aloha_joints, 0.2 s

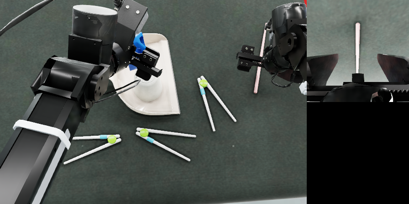R joints -2 150 136 -60 4 16, 563 -288 44, 25 -8 -96, 32 95 0, 77. L joints -18 131 116 -30 10 12, 573 30 187, 60 -39 -69, 56 83 2, 61. Camera 264 18 707, 33 -3 -94, -8 -100 0
[-0.317, 2.285, 2.025, -0.526, 0.177, 0.215, 0.72, -0.043, 2.617, 2.382, -1.045, 0.070, 0.276, 0.91]

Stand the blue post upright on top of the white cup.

[-0.332, 2.302, 2.060, -0.581, 0.198, 0.234, 0.46, -0.043, 2.617, 2.382, -1.045, 0.070, 0.276, 0.92]
